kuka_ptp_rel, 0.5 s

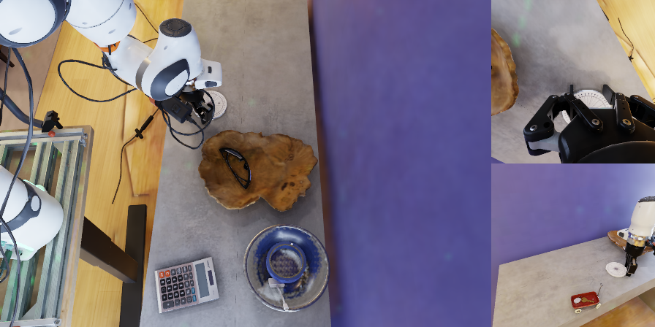R joints 34 31 4 -134 -13 166 5, 388 323 9, 1 1 -100, -70 72 0, 61. Camera 492 -321 937, 3 45 -89, 100 -7 0

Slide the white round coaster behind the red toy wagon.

PTP_REL {A1 -0.05, A2 2.24, A3 0.51, A4 4.94, A5 0.42, A6 -2.77, A7 -0.30}
GRIP(60.6)
